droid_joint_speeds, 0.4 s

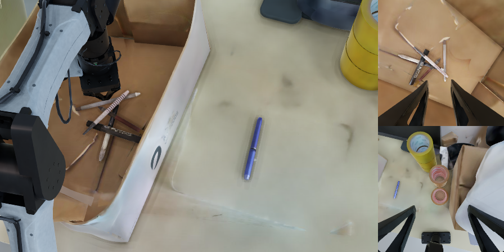R joints -13 76 99 -84 -7 -11, 274 -352 310, 50 1 -87, 0 -100 -1, 98. L joints -9 127 119 -83 -9 -114, 425 272 104, 0 16 -99, 96 27 4, 43. Camera 0 -1 855, 41 12 -90, 5 -99 -11

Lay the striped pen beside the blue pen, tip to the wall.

[0.00, 0.00, 0.00, 0.00, 0.00, 0.00, 0.00, 0.00, 0.08, -0.17, 0.22, 0.07, 0.02, 0.56]
